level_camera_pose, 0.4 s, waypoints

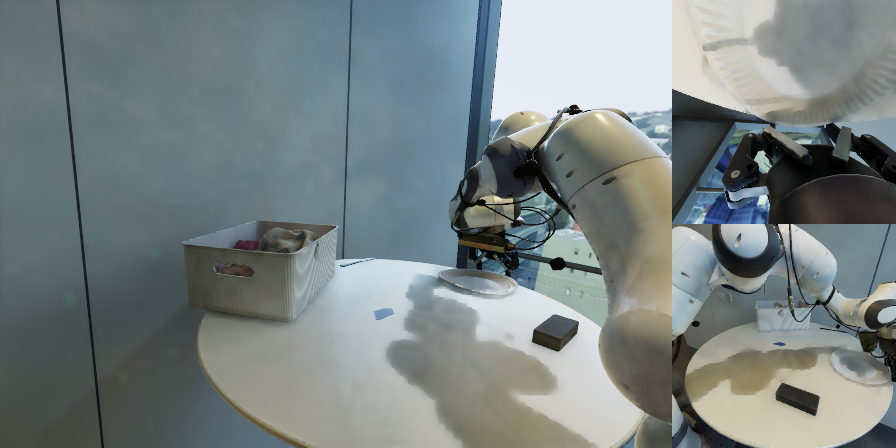R 528 331 1049, 23 95 20, -66 0 75, 87. Camera 339, 0 16 99, 100 -3 0
R632583512523595520434500575087

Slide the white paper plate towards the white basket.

R618582496523595521432501574087
